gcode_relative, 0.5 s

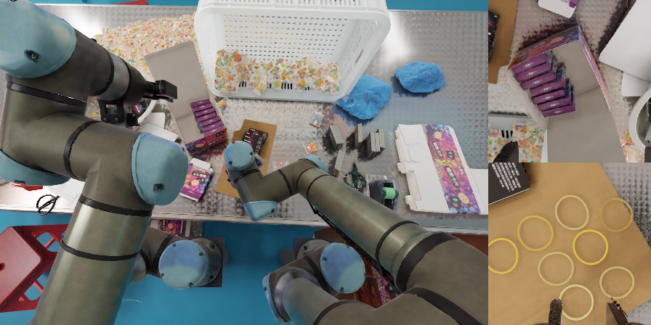R 250 63 43, 0 0 -100, -71 -70 0, 34. L 372 269 417, 46 1 -89, -2 100 0, 88. Camera 34 38 852, 37 2 -93, 1 -100 -2

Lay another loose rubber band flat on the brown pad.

T1 G91 G1 X19.2 Y-99.7 Z37.6 A-0.1 B0.0 C-19.1 S34.5
